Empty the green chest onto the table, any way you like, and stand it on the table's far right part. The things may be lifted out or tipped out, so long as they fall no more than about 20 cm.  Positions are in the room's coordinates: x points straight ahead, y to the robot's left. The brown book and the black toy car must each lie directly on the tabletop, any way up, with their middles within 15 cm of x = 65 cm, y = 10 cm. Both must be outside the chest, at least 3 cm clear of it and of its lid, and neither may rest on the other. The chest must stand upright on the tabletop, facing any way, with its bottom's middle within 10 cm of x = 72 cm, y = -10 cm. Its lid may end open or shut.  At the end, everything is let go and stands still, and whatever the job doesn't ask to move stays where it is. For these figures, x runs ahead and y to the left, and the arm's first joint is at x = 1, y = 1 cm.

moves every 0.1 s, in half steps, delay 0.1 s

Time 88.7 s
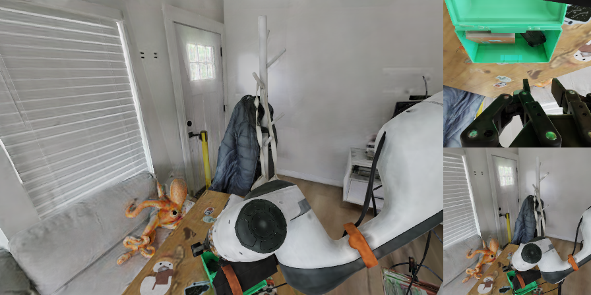C521 R487615353473577558410500457036e616522310

hold
hold
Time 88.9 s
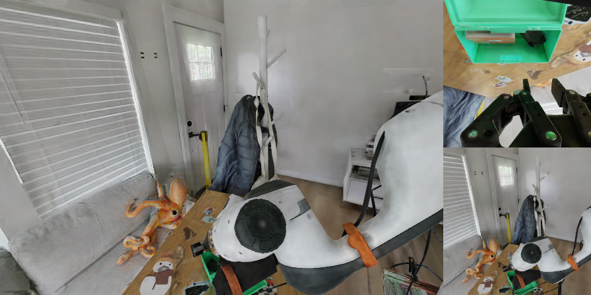C521 R487615353473577558410500457036e616522310

R477516500507500504500
R453534501514500506500
R456536498510500504500
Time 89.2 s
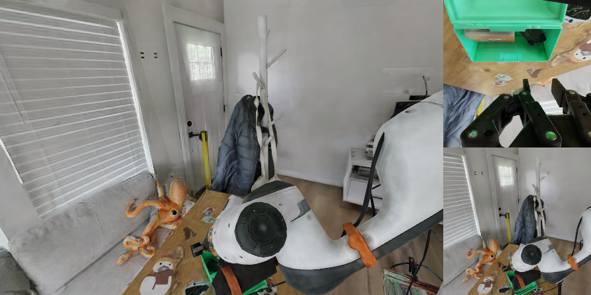C521 R485615354472573562410501457036e614523312

R460556497503500503500
R469562500500500503500
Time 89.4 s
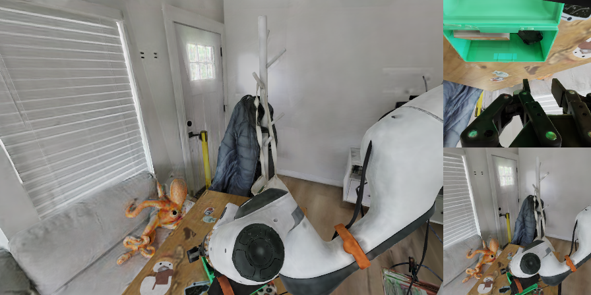C521 R482619354471571564410501457036e610524318

R476564498
R483552491
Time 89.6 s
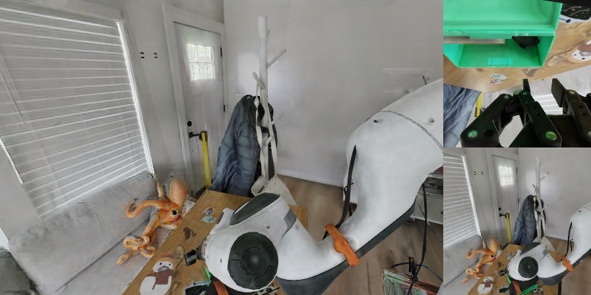C521 R481622355470570564409500458036e608525321

R489546489
R492536489
